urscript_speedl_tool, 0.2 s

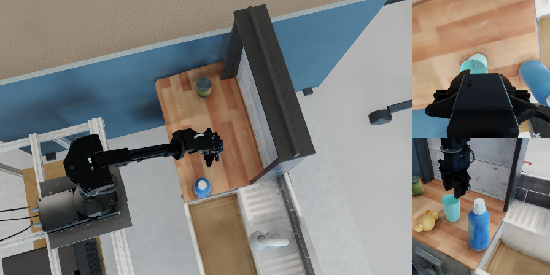R 13 1005 212, 3 99 11, 0 11 -99, 28. Camera 1109, 1 97 24, 100 -1 0

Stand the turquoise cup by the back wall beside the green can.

speedl(in_tool([0.002, 0.005, 0.009, 0.02, 0.05, 0.00]), a=5)
rq_move(115)
